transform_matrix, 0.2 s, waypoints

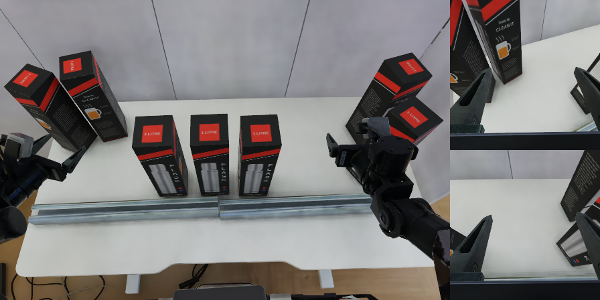R 391 -311 272, 91 0 -41, 0 -100 1, 96. L 401 373 265, 89 -36 -27, -37 -93 0, 97. Camera 21 -11 891, 49 0 -87, -3 -100 -1
right matrix: 0.411 0.004 0.912 0.391 0.007 -1.000 0.001 -0.311 0.912 0.006 -0.411 0.272; gripper: 0.096
left matrix: 0.255 -0.371 0.893 0.401 -0.100 -0.929 -0.357 0.373 0.962 0.001 -0.274 0.265; gripper: 0.097

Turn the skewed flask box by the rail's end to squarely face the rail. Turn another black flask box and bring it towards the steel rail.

right matrix: 0.393 -0.144 0.908 0.388 -0.051 -0.990 -0.135 -0.319 0.918 0.006 -0.396 0.272; gripper: 0.097
left matrix: 0.256 -0.364 0.896 0.416 -0.100 -0.932 -0.350 0.400 0.962 0.000 -0.274 0.264
